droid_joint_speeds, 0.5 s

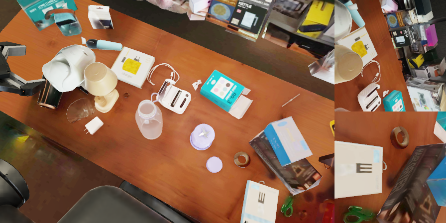R joints 55 -18 -20 -161 -23 61 7, 242 -259 76, 66 18 -73, 26 -96 0, 107. L joints 26 24 67 -153 0 75 -87, 259 436 280, 75 -31 -58, -39 -92 -1, 107. Camera 169 12 763, 30 18 -94, 53 -85 0

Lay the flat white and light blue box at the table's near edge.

[-0.27, -0.07, 0.34, 0.45, 0.14, -0.24, -0.10, 0.00, 0.00, 0.00, 0.00, 0.00, 0.00, 0.00, 0.00, 0.00]
